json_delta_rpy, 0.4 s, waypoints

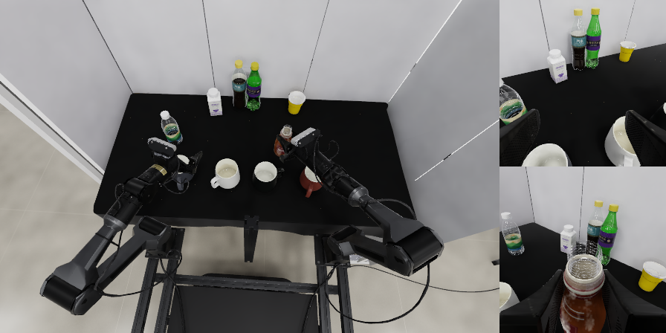R 297 -104 241, 78 58 -21, 60 -79 5, 39. L 231 212 226, 84 -35 -41, -38 -93 1, 88. Camera -192 1 934, 47 1 -88, 5 -100 2

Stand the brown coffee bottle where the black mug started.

{"right": {"position": {"x": 101.3, "y": -95.0, "z": -45.2}, "rotation": {"roll": -0.5, "pitch": 3.7, "yaw": -20.8}, "grip": 0.00}, "left": {"position": {"x": 1.4, "y": 1.8, "z": 6.2}, "rotation": {"roll": -0.7, "pitch": -0.9, "yaw": 0.7}, "grip": 0.89}}
